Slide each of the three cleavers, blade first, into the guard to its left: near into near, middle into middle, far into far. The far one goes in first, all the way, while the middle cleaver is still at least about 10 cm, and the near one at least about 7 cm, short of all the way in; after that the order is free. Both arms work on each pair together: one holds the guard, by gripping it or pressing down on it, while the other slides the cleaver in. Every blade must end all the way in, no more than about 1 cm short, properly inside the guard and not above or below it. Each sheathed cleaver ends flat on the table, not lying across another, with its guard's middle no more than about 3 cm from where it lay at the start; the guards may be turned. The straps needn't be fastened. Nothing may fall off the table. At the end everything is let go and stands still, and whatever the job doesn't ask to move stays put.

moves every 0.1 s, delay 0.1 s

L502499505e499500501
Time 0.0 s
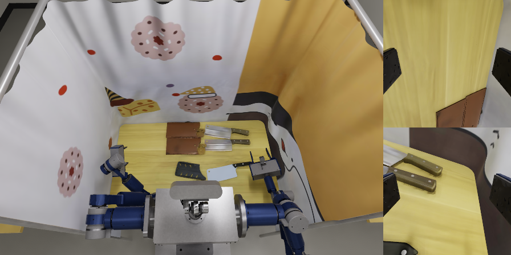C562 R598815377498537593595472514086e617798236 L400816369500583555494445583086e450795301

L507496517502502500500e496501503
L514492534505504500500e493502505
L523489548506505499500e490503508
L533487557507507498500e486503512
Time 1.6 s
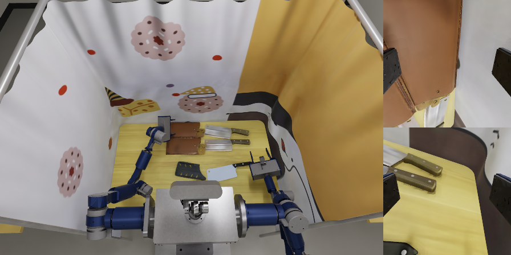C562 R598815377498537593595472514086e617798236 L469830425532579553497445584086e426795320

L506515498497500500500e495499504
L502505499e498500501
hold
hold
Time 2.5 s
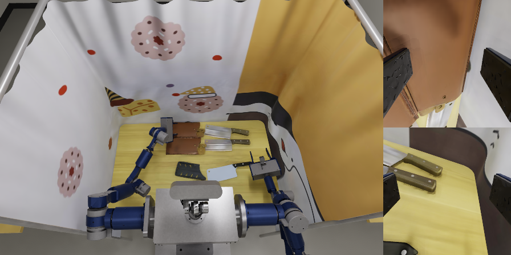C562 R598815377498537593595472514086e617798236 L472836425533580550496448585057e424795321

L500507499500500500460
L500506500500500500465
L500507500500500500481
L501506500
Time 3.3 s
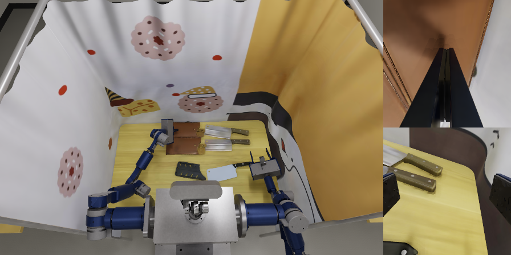C562 R598815377498537593595472514086e617798236 L472840425533580551496448585000e424796320

L500503500
L500503500
L500502500
L500502500
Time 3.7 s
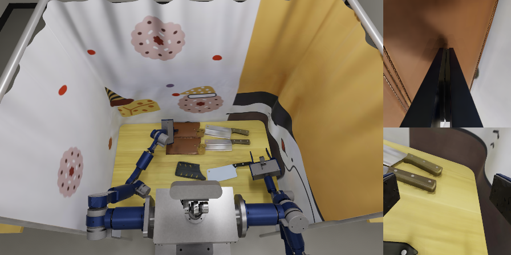C562 R598815377498537593595472514086e617798236 L472841425533580551496448585000e424796320

L500503500
L500503500
L500503499
L500502499
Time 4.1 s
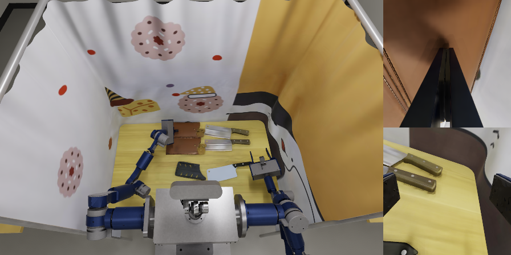C562 R598815377498537593595472514086e617798236 L472842425533580551496448585000e424796320

L500502500
L500503500
L500503500
L500503500
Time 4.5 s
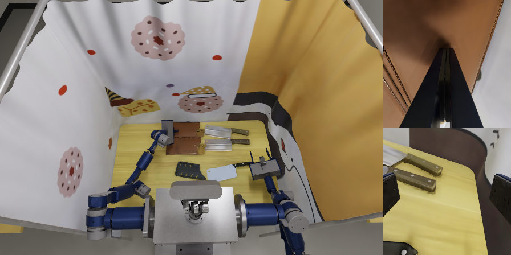C562 R598815377498537593595472514086e617798236 L473843425533580551496448585000e423796320

L500503499
L500502499
L500502499
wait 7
R501501502500501501500e499502503
R506505509498504504500e495508511
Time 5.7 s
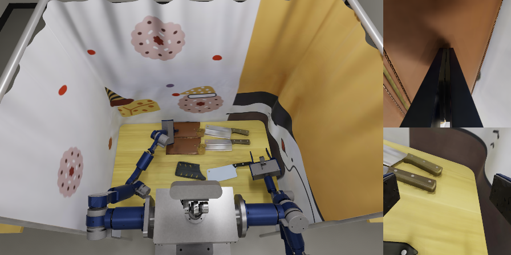C562 R598816377498537593595472513086e616799237 L473843426533579551496447585000e423796319

R511508517496508508500e490517524
R513510525495511512500e486522535
R513510531495514516500e483524546
R510509535494516519500e480523556
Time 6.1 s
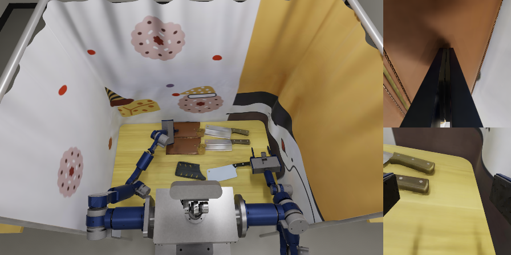C562 R603820385504544590599486502086e612805248 L473843426533579551496447585000e423796319

R505506537493516522500e477520564
R498501538493516523500e476515569
R490495537493516523500e476508572
R483489534493514523500e477500571
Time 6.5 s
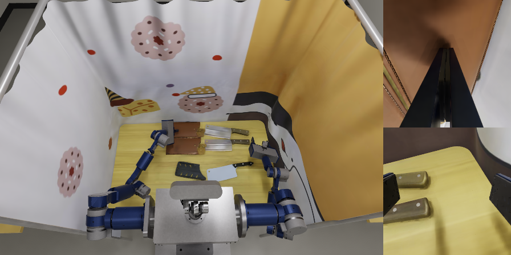C562 R604822400510556582596517477086e602812273 L473843426533579551496447585000e423796319

R478484530493512521500e478494566
R477481525493511519500e480489559
R479481519495509515500e484487548
R483484513496506511500e488489533
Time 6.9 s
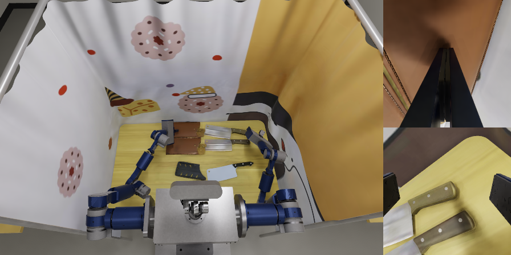C562 R595816411506567574581540457086e593810299 L473843426533579551496447585000e423796319

R489490507497503506500e493493520
R495495503e497497507
hold
hold
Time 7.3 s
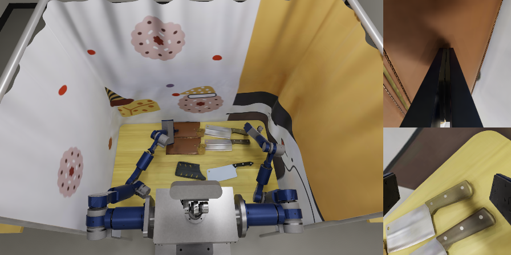C562 R592812414503570571576544453086e590807307 L473843426533579551496447585000e423796319

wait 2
R503502501500501501500e500500501
R508506506498506505500e498497507
R515512512495512509500e495493516
R519516516493516512500e492489524
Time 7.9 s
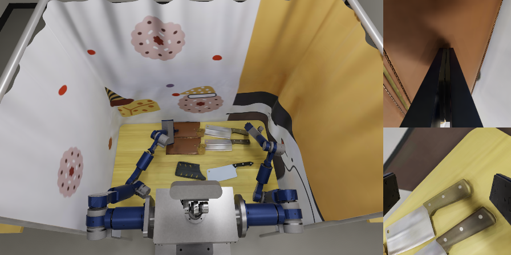C562 R594815415504572569570547446086e589806309 L473843426533579551496447585000e423796319

R518520518491519516500e490485528
R514523518490521519500e488481532
R507525516489522520500e487478533
R497526514487522521500e486474534
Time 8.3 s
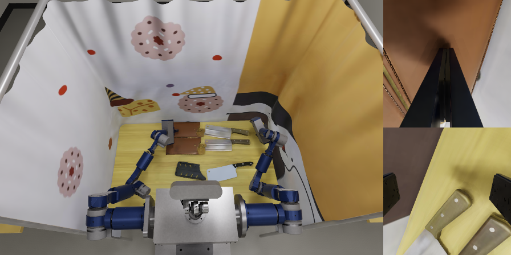C562 R601824422504583556538551423086e584800321 L473843426533579551496447585000e423796319

R487523511485521521500e486470535
R476519509485519520500e487468533
R467514506486516519500e487469528
R462509503486513517500e488470524
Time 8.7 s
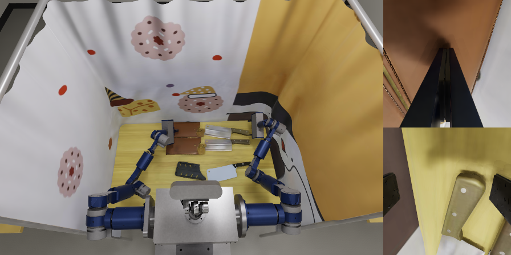C562 R594834426492593537498537407086e578788335 L473843426533579551496447585000e423796319

R461505501487510515500e490472521
R464501500490507511500e491476515
R471499499493505508500e493483510
R482498499495503505500e496489506
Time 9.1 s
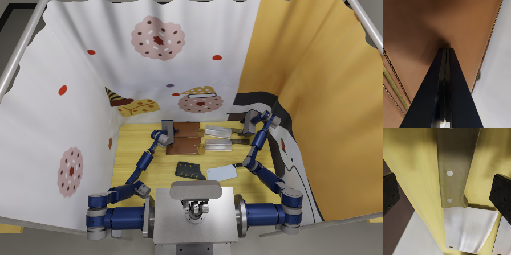C562 R579837426478595522479518404086e574777342 L473843426533579551496447585000e423796319

R493499500e499495503
hold
hold
hold
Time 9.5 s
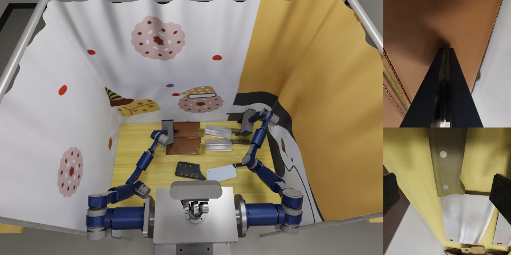C562 R576836426476595519477514404086e574775344 L473843426533579551496447585000e423796319

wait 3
R500503500501499500460
R499506501501499500460
R498506501501499500481
R498505501501499500494
